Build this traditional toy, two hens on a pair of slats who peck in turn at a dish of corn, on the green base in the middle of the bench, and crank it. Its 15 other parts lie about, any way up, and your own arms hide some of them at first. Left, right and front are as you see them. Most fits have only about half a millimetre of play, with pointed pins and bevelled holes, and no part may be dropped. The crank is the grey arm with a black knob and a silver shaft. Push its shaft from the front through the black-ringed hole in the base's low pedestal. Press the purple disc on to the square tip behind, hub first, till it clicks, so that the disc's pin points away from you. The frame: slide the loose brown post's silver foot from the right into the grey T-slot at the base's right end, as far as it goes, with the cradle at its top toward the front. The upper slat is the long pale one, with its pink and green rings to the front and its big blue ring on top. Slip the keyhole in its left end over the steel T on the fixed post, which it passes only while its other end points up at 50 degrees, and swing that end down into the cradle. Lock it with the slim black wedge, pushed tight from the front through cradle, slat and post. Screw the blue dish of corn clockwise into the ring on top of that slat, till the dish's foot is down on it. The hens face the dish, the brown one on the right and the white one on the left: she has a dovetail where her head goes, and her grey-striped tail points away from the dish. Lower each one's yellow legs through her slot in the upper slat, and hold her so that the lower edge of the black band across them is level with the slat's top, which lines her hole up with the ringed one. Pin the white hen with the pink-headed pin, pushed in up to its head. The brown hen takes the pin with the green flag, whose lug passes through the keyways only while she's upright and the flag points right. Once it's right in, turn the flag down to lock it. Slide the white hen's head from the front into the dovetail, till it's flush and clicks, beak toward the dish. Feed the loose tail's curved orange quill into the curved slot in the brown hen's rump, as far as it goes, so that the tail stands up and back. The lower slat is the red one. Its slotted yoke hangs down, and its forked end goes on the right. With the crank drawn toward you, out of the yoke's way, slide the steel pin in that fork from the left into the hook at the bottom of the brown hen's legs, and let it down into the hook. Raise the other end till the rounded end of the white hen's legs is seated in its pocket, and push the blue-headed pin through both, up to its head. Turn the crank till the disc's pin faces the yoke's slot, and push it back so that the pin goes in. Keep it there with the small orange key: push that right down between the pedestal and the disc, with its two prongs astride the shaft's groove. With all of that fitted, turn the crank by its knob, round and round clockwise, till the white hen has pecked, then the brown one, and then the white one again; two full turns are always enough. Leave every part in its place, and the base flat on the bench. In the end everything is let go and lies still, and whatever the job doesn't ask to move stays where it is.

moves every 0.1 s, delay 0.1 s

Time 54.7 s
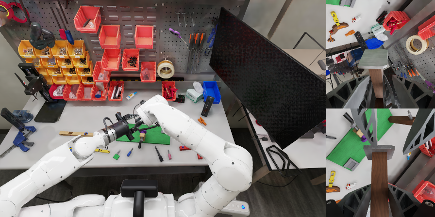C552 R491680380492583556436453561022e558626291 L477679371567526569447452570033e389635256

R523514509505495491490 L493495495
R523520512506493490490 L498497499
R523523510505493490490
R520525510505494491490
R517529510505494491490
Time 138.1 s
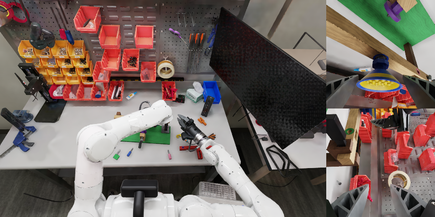C552 R530708397438500579503400503031e606693267 L473713402460577550423501436063e446635314

L500500500500500500495
L500500500500500500495
L500500500500500500495
L500500500500500500495
L500500500500500500495
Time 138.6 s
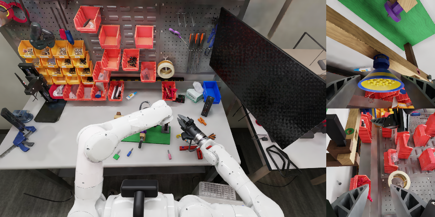C552 R530708397438500579503400503031e606693267 L473712402460576550423501436058e446635314

L501500500500509500508
L501500501500517500500
L501501500500520500500
L502501499500520500500
L502501498500520500500
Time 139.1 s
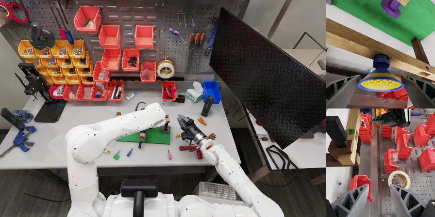C552 R530708397438500579503400503031e606693267 L474712403472576558410501456058e437632311

L502500498500520500500
L501500499500520500500
L501501499500520500500
L501501499500520500500
L500501499500520500500
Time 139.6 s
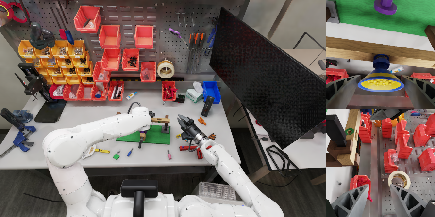C552 R530708397438500579503400503031e606693267 L475713403495576565400501491058e422630307

L500500499500519500500
L500500499500519500500
L500501499500519500500
L500501499500519499500
L500501499499519499500
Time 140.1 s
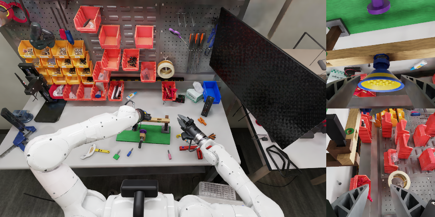C552 R530708397438500579503400503031e606693267 L476712403518576563404500528058e408633304

L500502499499519500500
L500502501500519500500
L500502501500519499500
L500501501500519499500
L500500501500519499500
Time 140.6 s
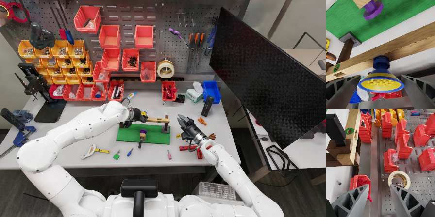C552 R530708397438500579503400503031e606693267 L477713402539576552420500561058e397640305

L500500501500519500500
L500500501500519500500e501507509
L500500501500519500500
L499501502500519500500
L499501502500519500500
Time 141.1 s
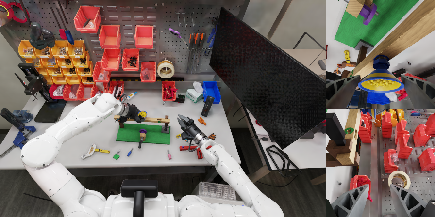C552 R530708397438500579503400503031e606693267 L478713401555576534448500585058e396645309

L499501502500518500500
L499502502500518500500
L499502501500519500500
L499502501500520500500
L499502502500519500500
